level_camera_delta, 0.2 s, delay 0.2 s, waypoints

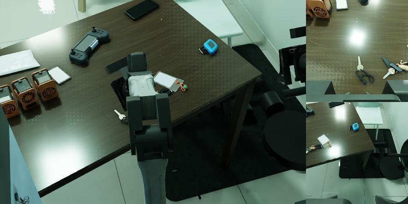R 405 783 789, -20 67 72, 96 -1 27, 73. L -81 957 829, -37 77 51, 81 0 58, 28. Camera 1094, 0 75 66, 100 0 0

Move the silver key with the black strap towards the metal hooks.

L485560535495487498501
